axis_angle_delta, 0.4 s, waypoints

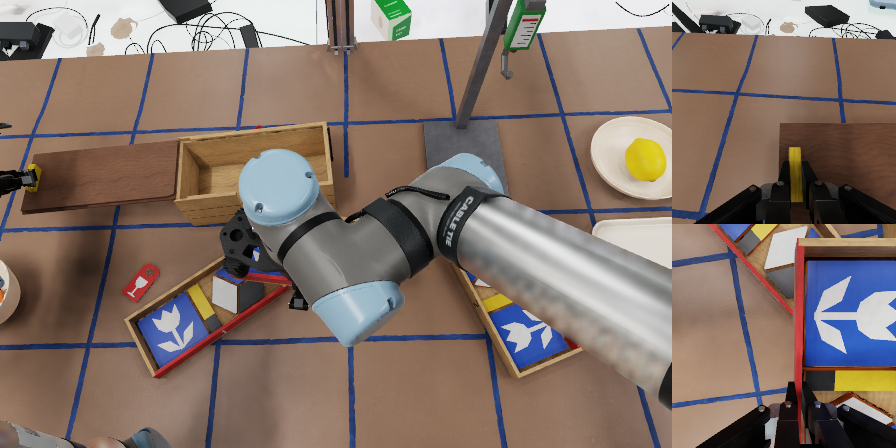R 383 57 130, 0 0 -100, 99 -15 0, 7. L 600 584 135, 64 5 -77, 8 -100 0, 13. Camera 177 -12 798, 42 4 -91, -2 -100 -5

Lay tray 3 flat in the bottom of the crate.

right position: 14.3 8.3 2.8; rotation: -0.01 0.02 1.00 9.5; gripper: 0.0
left position: 0.0 0.0 0.0; rotation: -0.28 -0.33 -0.90 0.1; gripper: 0.0
